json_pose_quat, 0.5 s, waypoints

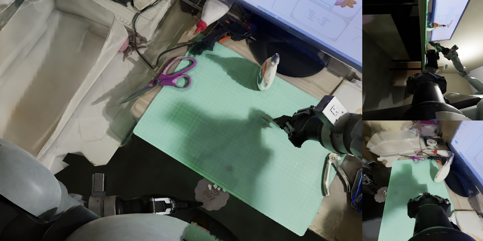R 407 -14 40, 7 53 -85, 99 -14 -1, 1. L 158 39 -3, 60 -80 -1, 0 -1 100, 1. Camera 84 40 1016, 21 13 -97, 53 -85 0
{"right": {"position": [0.407, -0.014, 0.040], "rotation": [0.184, -0.727, -0.629, -0.207], "gripper": 0.001}, "left": {"position": [0.158, 0.039, -0.003], "rotation": [0.665, 0.675, 0.225, 0.226], "gripper": 0.001}}

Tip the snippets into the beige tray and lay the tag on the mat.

{"right": {"position": [0.407, -0.014, 0.034], "gripper": 0.000}, "left": {"gripper": 0.000}}
